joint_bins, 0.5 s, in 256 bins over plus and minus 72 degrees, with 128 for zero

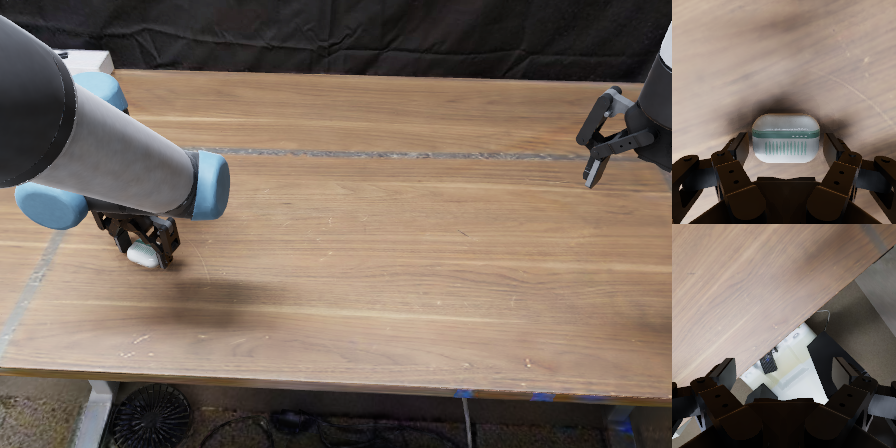R joints -204 -116 115 -89 -90 18, 337 -251 308, 0 1 -100, -67 -74 -1, 85. L joints -184 -70 121 -141 -90 18, 501 347 18, 0 0 -100, -38 -92 0, 68. Camera -100 30 723, 69 2 -72, 4 -100 0

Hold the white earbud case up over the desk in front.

128 128 128 128 128 128 255 128 128 128 128 128 128 52
